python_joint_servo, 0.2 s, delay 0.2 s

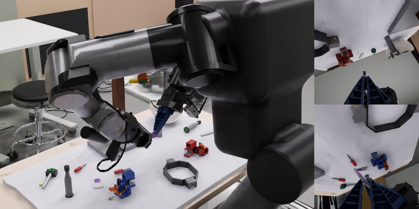R joints -53 -54 65 -97 -96 45 64, 335 -10 135, -3 65 -76, -90 31 30, 10. L joints -63 61 -99 -103 -144 9 93, 337 27 127, 22 -79 -58, 94 1 34, 4. Camera -554 884 768, 65 -65 -40, -71 -70 0
right.servo_j([-0.922, -0.937, 1.143, -1.686, -1.678, 0.788, 1.109])
right.gripper.move(0.010)
left.servo_j([-1.095, 1.061, -1.735, -1.790, -2.516, 0.164, 1.618])
left.gripper.move(0.004)

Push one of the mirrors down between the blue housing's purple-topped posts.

right.servo_j([-0.921, -0.936, 1.152, -1.684, -1.680, 0.801, 1.113])
right.gripper.move(0.000)
left.servo_j([-0.969, 1.098, -1.588, -1.838, -2.374, 0.066, 1.534])
left.gripper.move(0.000)
